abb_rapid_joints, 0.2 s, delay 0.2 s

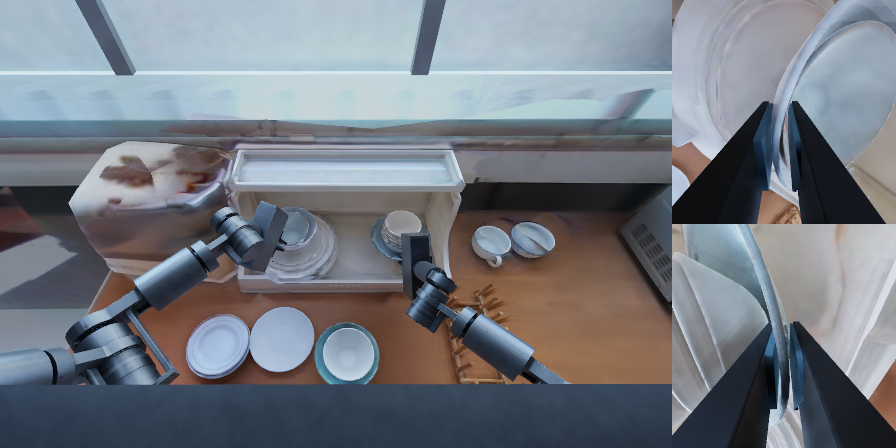R joints 119 -104 46 49 -21 -51 -37, 536 -191 81, 65 4 -76, -76 -5 -65, 7. L joints -116 -103 133 -61 1 63 -112, 558 147 116, 41 -19 -89, 81 -37 46, 10. Torso joints 86. Base. Camera 73 1 827, 62 -1 -79, 0 -100 1
T_ROB_R: MoveAbsJ [118.8,-103.7,46.0,49.1,-21.4,-50.6,-36.7], vmax, fine, tool0;
T_ROB_R: g_MoveTo 6.7;
T_ROB_L: MoveAbsJ [-116.3,-103.4,133.4,-60.9,0.8,63.4,-111.9], vmax, fine, tool0;
T_ROB_L: g_MoveTo 9.6;
Set_torso [85.6];
Set_base [0.0,0.0,0.0];

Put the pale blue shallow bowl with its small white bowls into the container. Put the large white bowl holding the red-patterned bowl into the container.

T_ROB_R: MoveAbsJ [120.4,-105.1,44.8,36.6,-26.0,-40.8,-29.2], vmax, fine, tool0;
T_ROB_R: g_MoveTo 0.0;
T_ROB_L: MoveAbsJ [-117.5,-102.9,137.0,-51.7,-0.9,54.6,-114.7], vmax, fine, tool0;
T_ROB_L: g_MoveTo 0.0;
Set_base [-0.3,0.0,0.0];
